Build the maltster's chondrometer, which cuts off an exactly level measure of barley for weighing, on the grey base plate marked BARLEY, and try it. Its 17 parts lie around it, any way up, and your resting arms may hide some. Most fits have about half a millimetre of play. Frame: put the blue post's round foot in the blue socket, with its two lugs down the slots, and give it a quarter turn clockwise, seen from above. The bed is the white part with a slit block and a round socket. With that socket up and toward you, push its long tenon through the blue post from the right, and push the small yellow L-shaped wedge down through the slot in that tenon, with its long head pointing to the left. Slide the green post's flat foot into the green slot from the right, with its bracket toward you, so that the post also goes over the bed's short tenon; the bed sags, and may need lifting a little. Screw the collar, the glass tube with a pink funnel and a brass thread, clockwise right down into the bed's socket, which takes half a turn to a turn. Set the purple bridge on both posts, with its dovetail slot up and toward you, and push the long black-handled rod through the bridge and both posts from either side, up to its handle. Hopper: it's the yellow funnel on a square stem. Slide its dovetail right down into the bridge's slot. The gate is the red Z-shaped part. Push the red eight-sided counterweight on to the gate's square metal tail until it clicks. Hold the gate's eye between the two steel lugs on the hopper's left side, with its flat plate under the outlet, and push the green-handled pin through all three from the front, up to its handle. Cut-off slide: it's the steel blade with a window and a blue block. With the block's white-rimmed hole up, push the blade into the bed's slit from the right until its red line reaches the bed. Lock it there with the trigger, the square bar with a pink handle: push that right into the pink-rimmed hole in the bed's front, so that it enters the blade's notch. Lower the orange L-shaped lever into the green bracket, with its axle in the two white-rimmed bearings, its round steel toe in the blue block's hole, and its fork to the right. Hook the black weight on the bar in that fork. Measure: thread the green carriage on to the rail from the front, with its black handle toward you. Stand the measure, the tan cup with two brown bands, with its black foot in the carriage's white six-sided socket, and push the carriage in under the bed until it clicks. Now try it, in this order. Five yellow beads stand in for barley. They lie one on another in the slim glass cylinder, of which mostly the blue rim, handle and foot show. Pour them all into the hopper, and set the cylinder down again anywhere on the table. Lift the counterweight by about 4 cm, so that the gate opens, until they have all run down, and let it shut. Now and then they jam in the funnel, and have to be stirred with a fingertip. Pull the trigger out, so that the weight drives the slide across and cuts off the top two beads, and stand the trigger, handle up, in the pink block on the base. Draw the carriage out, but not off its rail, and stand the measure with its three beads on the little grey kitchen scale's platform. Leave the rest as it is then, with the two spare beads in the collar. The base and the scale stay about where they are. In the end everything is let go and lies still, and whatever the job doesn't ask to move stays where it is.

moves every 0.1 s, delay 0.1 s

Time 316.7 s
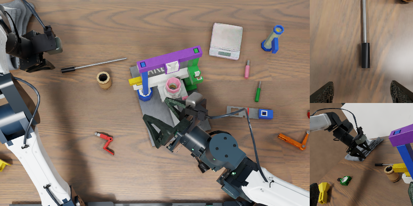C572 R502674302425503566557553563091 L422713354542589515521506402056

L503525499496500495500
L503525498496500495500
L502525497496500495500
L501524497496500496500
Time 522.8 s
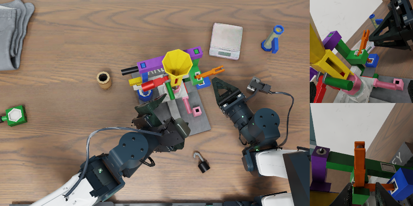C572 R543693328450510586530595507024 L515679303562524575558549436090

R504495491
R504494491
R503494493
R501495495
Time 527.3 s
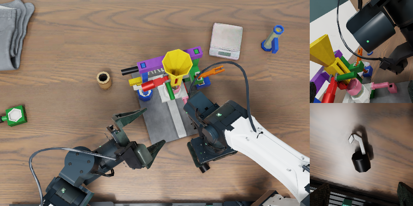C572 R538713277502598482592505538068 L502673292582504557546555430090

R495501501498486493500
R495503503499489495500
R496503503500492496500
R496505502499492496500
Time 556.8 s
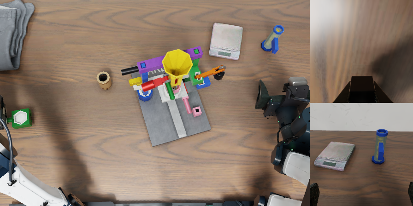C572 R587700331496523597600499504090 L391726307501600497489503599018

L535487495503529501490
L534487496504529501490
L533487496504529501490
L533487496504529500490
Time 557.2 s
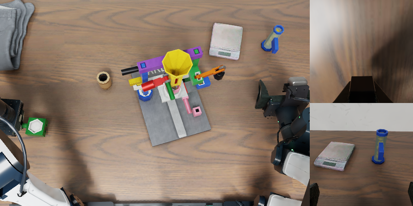C572 R587700331496523597600499504090 L404725303500600497520503598018

L533488496504529500490
L532488496504529500490
L532489496504529500490
L531489497504529500490
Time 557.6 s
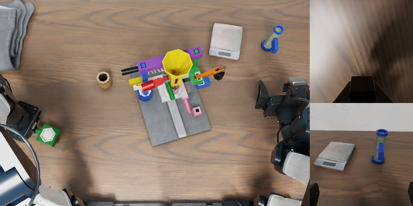C572 R587700331496523597600499504090 L414724300500600497544502590018

L530490497504529500490
L530490497503529500490
L530491496503529500490
L529491496503529499490
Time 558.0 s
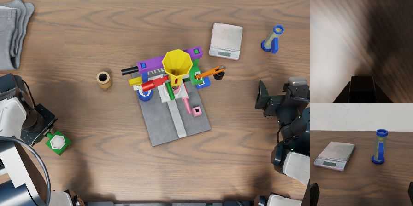C572 R587700331496523597600499504090 L425723298499600498571502571018

L528491495503528499490
L528491496503528499490
L529492495502529499490
L528492494502529499490
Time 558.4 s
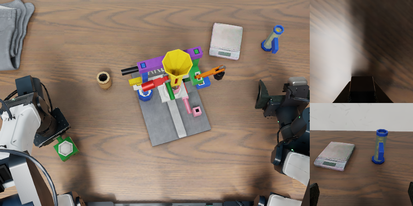C572 R587700331496523597600499504090 L432723296498600500586502551018

L528492494502528499490
L527492494502528499490
L527493493501528499490
L526493493501528498490
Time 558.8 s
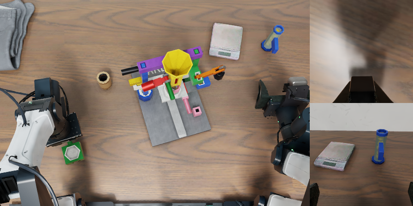C572 R587700331496523597600499504091 L442722294498600501598502520018

L526493493501528498490
L525493493501528498490
L526494493501528498490
L526494493501528498490
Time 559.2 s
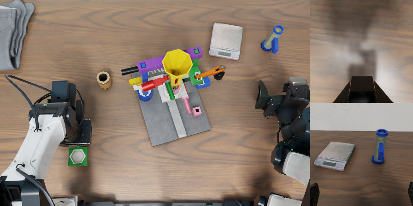C572 R587700331496523597600499504091 L448722292498600502600502495018

L526494493500528498490
L518494494500520498490
L516494495501518498490
L516494495501517498490
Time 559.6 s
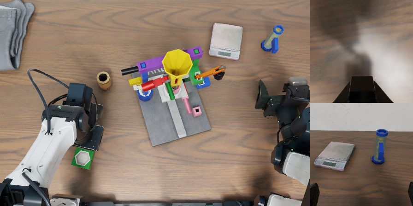C572 R587700331496523597600499504091 L454721291498600502596502472018

L517494495501517498490
L512495496500512498490
L510495496500511498490
L510495495500511498490
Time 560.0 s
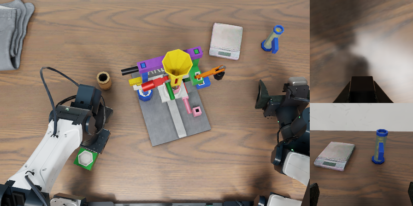C572 R587700331496523597600499504091 L458721290498600502591503459018

L511494495500512498490
L511494495500512498490
L511494496500511498490
L509494497500509498490
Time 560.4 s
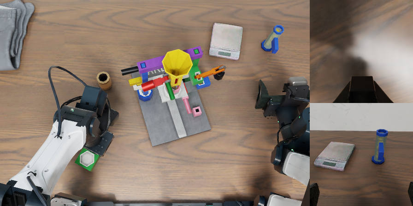C572 R587700331496523597600499504091 L460721290498600502586502450018

L506494497500506498490
L505494498501504498490
L504494499501502497490
L504494499501502497490
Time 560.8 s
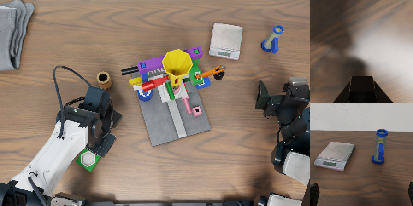C572 R587700331496523597600499504091 L461721289498600502584503446018

L503495498
L503496499
L503497500
L503499499
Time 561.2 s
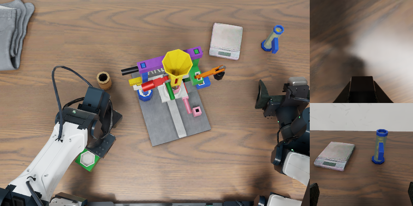C572 R587700331496523597600499504091 L461720289499600503583503445018

L503499500
L502499501
hold
hold
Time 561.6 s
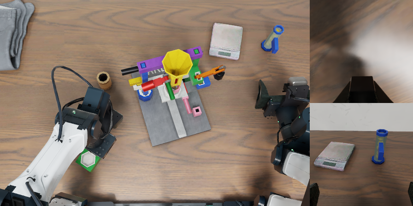C572 R587700331496523597600499504091 L462720289500600503583501445018

hold
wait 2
L508499499500508501490
L515499497500516501490
L521499496500523501490
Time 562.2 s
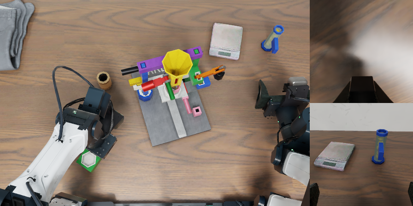C572 R587700331496523597600499504091 L464720288500600502580501440018

L522499497501525501490
L523498498501526501490
L523498499501526501490
L524498500501527501490
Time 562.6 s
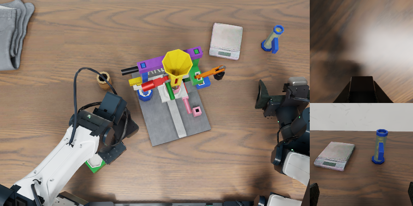C572 R587700331496523597600499504091 L471720286501600502561501420018

L524499499500527501490
L524500499500527501490
L525500499501527501490
L526500499501527501490
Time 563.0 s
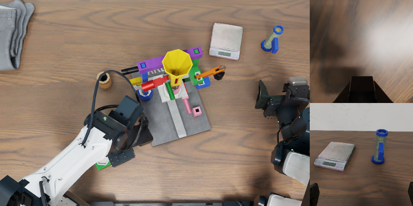C572 R587700331496523597600499504091 L478720284501600501536501407018

L526500499501527501490
L527500499501527500490
L528501499501527500490
L529501499501527500490
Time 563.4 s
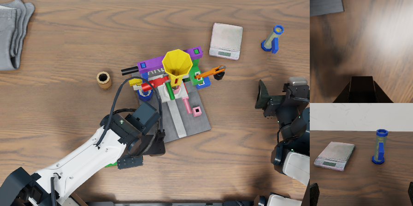C572 R587700331496523597600499504091 L486720282500600501508501400018

L530501500501527500490
L531502499501527500490
L532502499502528500490
L532503497502528499490
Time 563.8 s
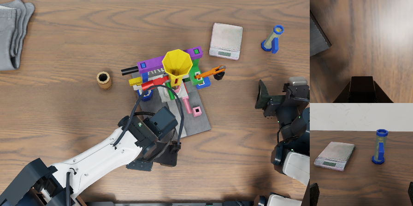C572 R587700331496523597600499504091 L495720280500600500480500402018

L531503497501528499490
L531504497501528500490
L533505497501528500490
L534506495501528500490
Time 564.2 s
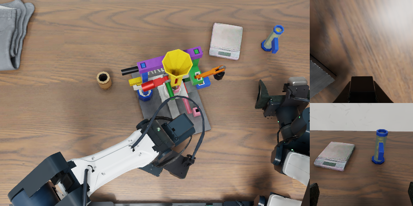C572 R587700331496523597600499504091 L504721278500600500452500412018

L534506495501528500490
L534506494501528499490
L533507494501528499490
L533508493501528500490
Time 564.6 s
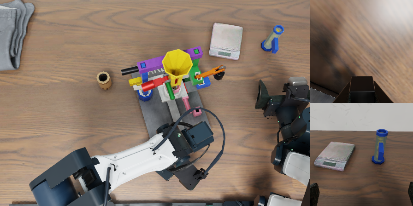C572 R587700331496523597600499504091 L514723275500600500430500429018

L534510492501528500490
L534511491501528500490
L531511492501526500490
L524508495501519499490
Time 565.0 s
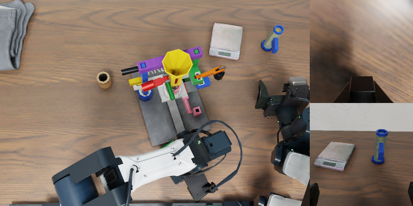C572 R587700331496523597600499504091 L523726272500600499413499451018

L521508498501517499490
L520508499501516500490
L518508499501514500490
L511507503501510500490
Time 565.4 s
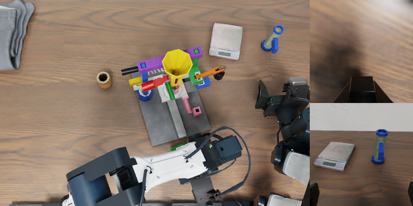C572 R587700331496523597600499504091 L528727271500600499406500467018

L507505507501507500490
L506505510501505500490
L505505512501503500490
L503505513
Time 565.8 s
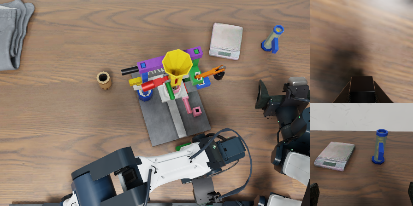C572 R587700331496523597600499504091 L529727272500600499404500472018

L502504514
L502504511
L503504508
L503504506
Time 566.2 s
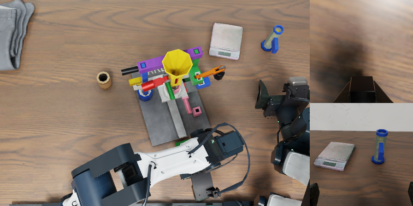C572 R587700331496523597600499504091 L529727274501600499404500472018

L503504505
L503504505
L503504505
L502504504
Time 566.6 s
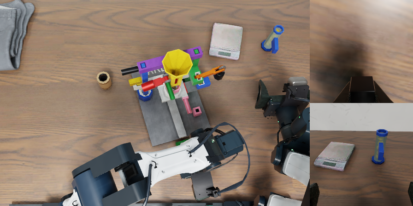C572 R587700331496523597600499504091 L529728275500600499404500472018

L502502503
L501501503
L501500502
hold
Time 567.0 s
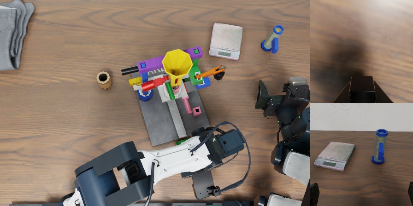C572 R587701331496526596600500504091 L530729275500600499404500472018

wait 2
R496503498493498503500
R493505496487496505500
R489497495486494505500
R488486498489492505500
R486488497488491506500
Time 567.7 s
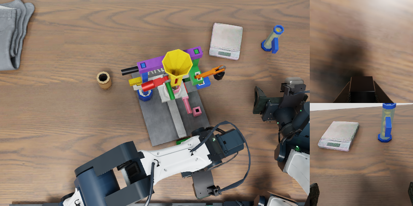C572 R585706327490546588599510506091 L530729275500600500404500472018

R484490496488490507500
R483491496487489508500
R483491496487489508500
R483490496488489509500
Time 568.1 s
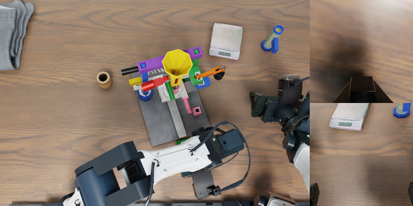C572 R580707324478563574597522510091 L530729275500600500404500472018

R483494495487490510500
R482498494485490512500
R482499494485490513500
R482498495486490514500
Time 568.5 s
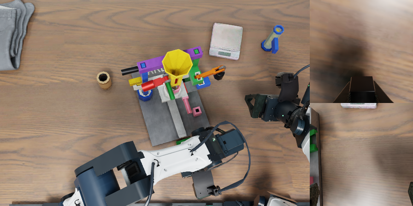C572 R575708320464574557592537510091 L530729275500600500404500472018

R481498495486491515500
R481498494486492515500
R481499494486492516500
R481499494486493516500
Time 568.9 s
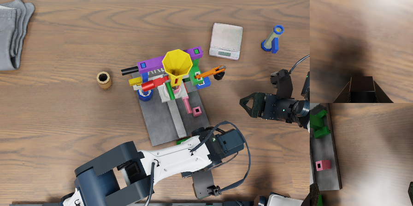C572 R570709316450578537585552505091 L530729275500600500404500472018

R481499495485494517500
R481498494485495517500
R481498494486495518500
R481499494486496518500
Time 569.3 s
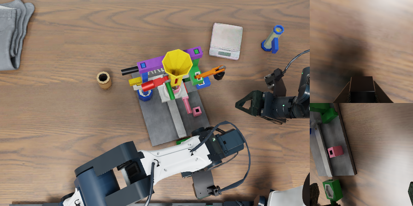C572 R566711312434574515574567492091 L530729275500600500404500472018

R480499494486497519500
R480499494485498519500
R479499494485498519500
R480499495485499518500
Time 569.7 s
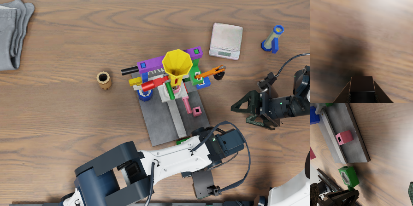C572 R561712309423564501563575478091 L530729275500600500404500472018

R481499495486500518500
R485497499492500513500
R487497500493501512500
R488496500493501511500
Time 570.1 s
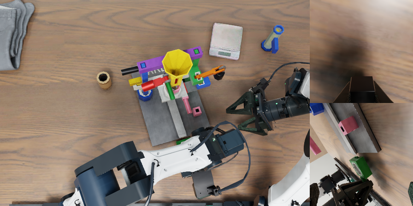C572 R558713306416553492553578466091 L530729275500600500404500472018

R488498498492501511500
R489498499494501509500
R489498500495501509500
R489498499493502509500
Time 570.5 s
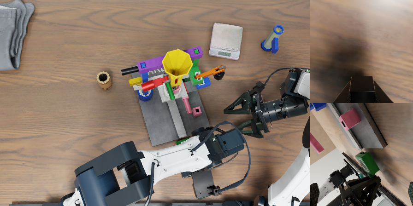C572 R555714305412546488546578458091 L530729275500600500404500472018

R489499498492502510500
R491498499494501508500
R494497502498501506500
R495496503501501504500
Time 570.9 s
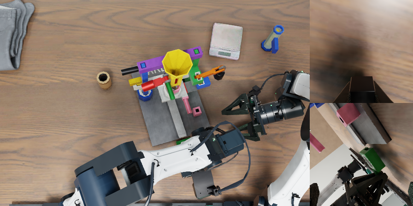C572 R554714304409539485541577451091 L530729275500600500404500472018

R496496503501501503500
R496497502
R496497502
R497497501
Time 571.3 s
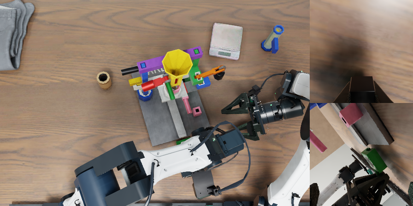C572 R553714304409538486540578451091 L530729275500600500404500472018

R498498501
hold
hold
hold
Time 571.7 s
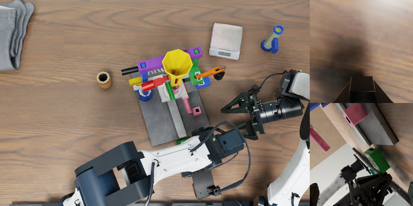C572 R553713305408537486538578451091 L530729275500600500404500472018

hold
L500500502
L499500504501501500490
L499500505
L498500507502501500490
L498500506
L498500504
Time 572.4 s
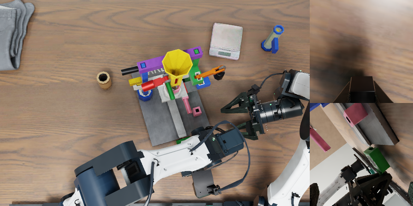C572 R553713305408536486538578451091 L530729277501600501404501472018

L498500503
L498500502
L498500502
L498500502
L498500501
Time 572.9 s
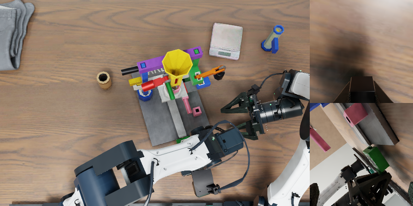C572 R553713305408536486538578451091 L530729277500600501404501473018

L499500500
L499500500
hold
L499500501
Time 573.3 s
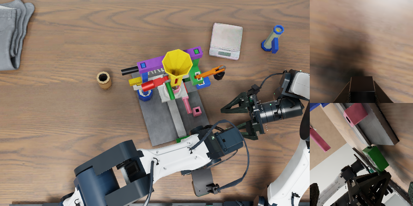C572 R553713305408536486538578451091 L529729277500600502404501473018

L499500502
L499500503
L499500503
L499500504
L499500505
